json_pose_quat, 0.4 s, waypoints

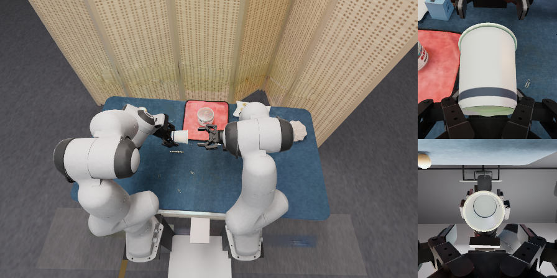R 419 -21 206, 2 100 -2, -100 2 0, 85. L 426 97 167, -2 -67 -74, -100 1 2, 57. Camera -196 -44 1231, 51 -2 -86, -1 -100 2
{"right": {"position": [0.419, -0.021, 0.206], "rotation": [0.499, -0.499, 0.510, 0.492], "gripper": 0.085}, "left": {"position": [0.426, 0.097, 0.167], "rotation": [0.262, 0.661, -0.659, 0.244], "gripper": 0.057}}

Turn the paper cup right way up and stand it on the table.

{"right": {"position": [0.422, -0.018, 0.205], "rotation": [0.507, -0.493, 0.507, 0.492]}, "left": {"position": [0.428, 0.085, 0.177], "rotation": [0.278, 0.645, -0.659, 0.267]}}
